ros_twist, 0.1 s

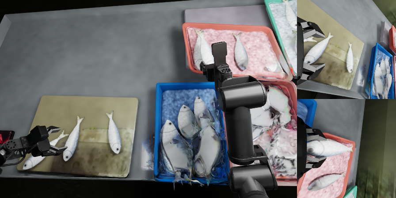R 671 -151 216, 81 10 -58, 16 -99 6, 51. L 343 472 169, 40 -42 -82, -86 -47 -18, 77. Camera 149 6 959, 43 12 -90, 5 -99 -11

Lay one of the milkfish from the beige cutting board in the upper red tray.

right_twist: {linear: {x: 0.089, y: -0.068, z: -0.024}, angular: {x: 0.24, y: 0.03, z: -0.50}}
right_gripper: {position: 0.045}
left_twist: {linear: {x: -0.082, y: 0.241, z: -0.078}, angular: {x: -0.13, y: 0.31, z: 0.41}}
left_gripper: {position: 0.079}
